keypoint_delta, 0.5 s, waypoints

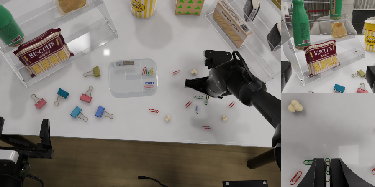R 202 808 320, 1 98 20, 99 1 -13, 4. L -277 672 183, 5 3 100, 100 6 -5, 90. Camera 850, 0 93 36, 100 0 0

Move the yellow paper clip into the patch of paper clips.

R486511471506499500498498503
